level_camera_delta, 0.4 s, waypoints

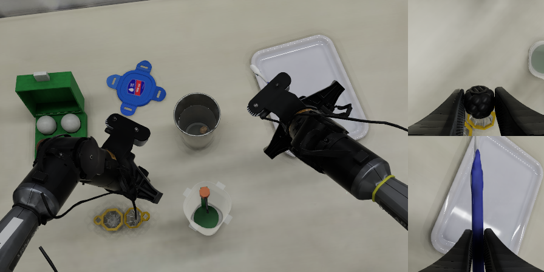R 169 762 291, 8 86 50, 70 -40 59, 9. L -123 805 179, 26 96 8, 83 -18 -52, 26. Camera 914, 0 95 31, 100 0 0

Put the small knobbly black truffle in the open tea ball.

R516556544504561531494 L441548438500547529493
